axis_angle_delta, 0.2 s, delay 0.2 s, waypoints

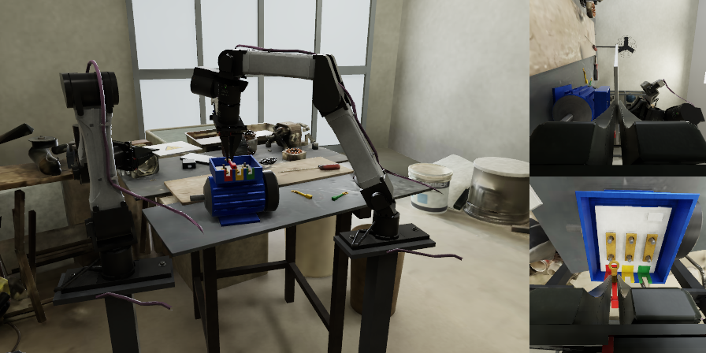R 244 27 187, 25 4 -97, 1 -100 -4, 8. L 352 221 188, 64 -77 -1, 2 1 100, 4. Camera -779 217 484, 91 -26 -32, -27 -96 0

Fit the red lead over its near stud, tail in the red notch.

right position: -0.5 0.6 0.2; rotation: 0.12 -0.87 -0.47 2.4; gripper: 0.0
left position: 0.0 0.0 0.0; rotation: -0.17 0.29 0.94 0.1; gripper: 0.0
